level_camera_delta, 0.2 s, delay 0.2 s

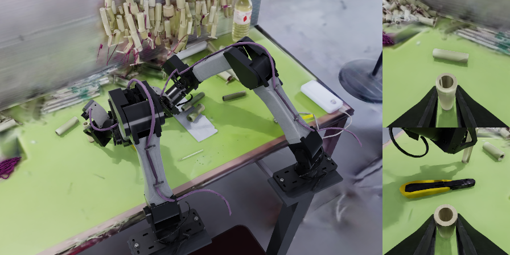R -138 969 887, -73 45 -51, -57 -1 82, 22. L -329 951 822, -81 44 38, 43 1 90, 21. Camera 1014, 0 75 66, 100 0 0

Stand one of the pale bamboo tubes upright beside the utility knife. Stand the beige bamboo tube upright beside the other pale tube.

R495502495497498503489 L494498501503498504490
